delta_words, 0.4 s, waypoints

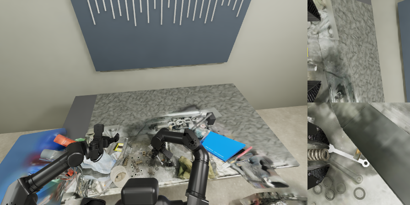R -6 1187 533, -12 99 8, -59 0 -81, 37. L -322 850 542, 5 58 81, 100 3 -9, 105. Camera 1214, -1 71 70, 100 2 0

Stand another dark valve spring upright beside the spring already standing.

R down 8 tipaway 0 close 22
